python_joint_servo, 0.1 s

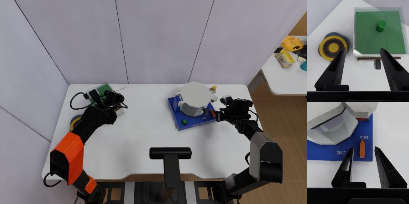R joints -7 91 -55 6 17 -16, 381 -322 117, 70 20 -69, 28 -96 0, 37. L joints -27 92 -89 48 46 -47, 352 295 222, 64 46 -61, 59 -81 1, 60. Camera -81 49 943, 53 -2 -85, -1 -100 2
right.servo_j([-0.117, 1.587, -0.961, 0.106, 0.291, -0.275])
right.gripper.move(0.037)
left.servo_j([-0.472, 1.614, -1.556, 0.837, 0.806, -0.823])
left.gripper.move(0.060)

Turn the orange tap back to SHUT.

right.servo_j([-0.121, 1.591, -0.865, 0.012, 0.291, -0.279])
right.gripper.move(0.038)
